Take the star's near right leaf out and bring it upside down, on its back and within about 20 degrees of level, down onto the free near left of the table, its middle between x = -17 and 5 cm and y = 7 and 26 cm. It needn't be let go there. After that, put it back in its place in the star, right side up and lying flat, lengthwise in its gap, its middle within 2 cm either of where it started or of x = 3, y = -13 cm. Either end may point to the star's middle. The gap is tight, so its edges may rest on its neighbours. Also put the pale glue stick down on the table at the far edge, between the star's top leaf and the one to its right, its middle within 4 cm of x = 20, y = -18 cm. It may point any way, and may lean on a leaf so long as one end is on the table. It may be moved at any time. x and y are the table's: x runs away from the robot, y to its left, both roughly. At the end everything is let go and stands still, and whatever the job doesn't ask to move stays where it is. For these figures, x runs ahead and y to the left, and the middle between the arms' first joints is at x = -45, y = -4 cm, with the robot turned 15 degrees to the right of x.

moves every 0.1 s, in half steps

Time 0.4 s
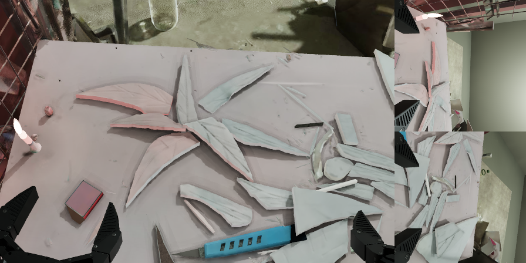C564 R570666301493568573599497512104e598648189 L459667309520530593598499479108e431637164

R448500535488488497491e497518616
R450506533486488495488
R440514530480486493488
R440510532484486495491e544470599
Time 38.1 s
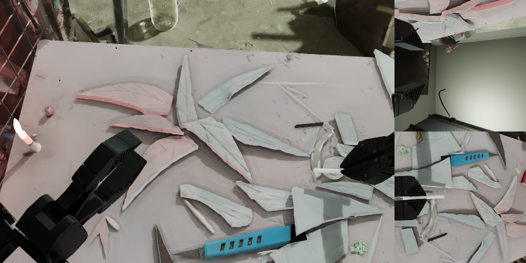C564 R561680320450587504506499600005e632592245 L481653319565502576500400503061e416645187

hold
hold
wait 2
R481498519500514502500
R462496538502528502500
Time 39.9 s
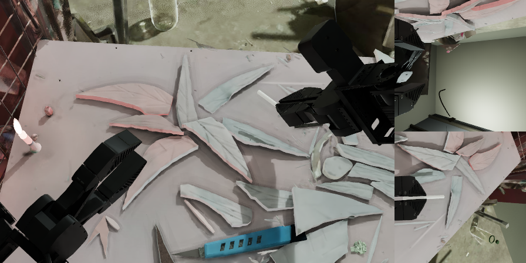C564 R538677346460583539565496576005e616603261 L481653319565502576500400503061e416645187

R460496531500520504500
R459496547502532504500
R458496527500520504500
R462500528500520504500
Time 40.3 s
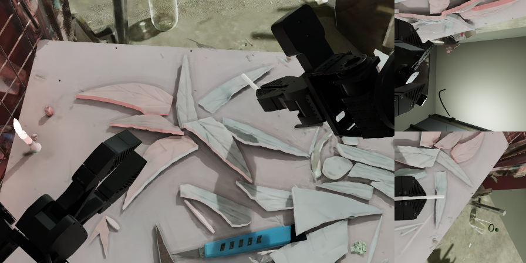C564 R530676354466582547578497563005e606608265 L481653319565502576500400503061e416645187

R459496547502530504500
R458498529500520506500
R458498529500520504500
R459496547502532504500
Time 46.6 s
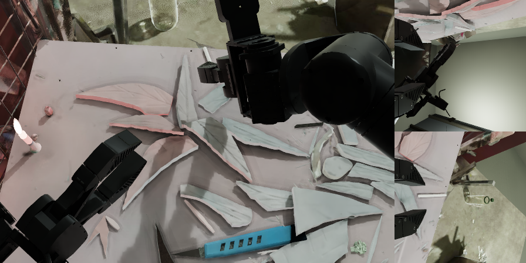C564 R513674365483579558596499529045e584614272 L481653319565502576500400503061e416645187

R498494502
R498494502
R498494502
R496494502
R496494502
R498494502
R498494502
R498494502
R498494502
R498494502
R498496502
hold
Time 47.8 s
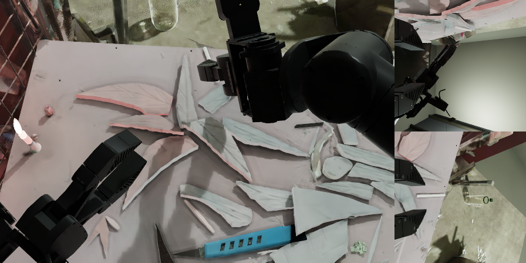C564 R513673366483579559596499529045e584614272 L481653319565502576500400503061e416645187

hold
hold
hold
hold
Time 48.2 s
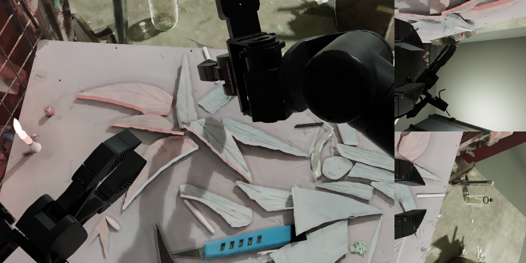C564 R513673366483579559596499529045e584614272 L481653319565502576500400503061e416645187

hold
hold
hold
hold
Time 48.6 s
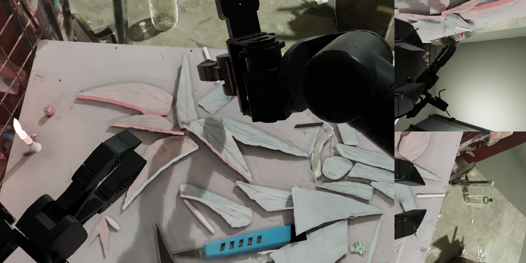C564 R513673366483579559596499529045e584614272 L481653319565502576500400503061e416645187

hold
hold
hold
hold
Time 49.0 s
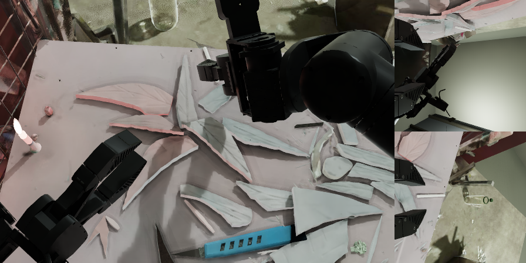C564 R513673366483579559596499529045e584614272 L481653319565502576500400503061e416645187

done
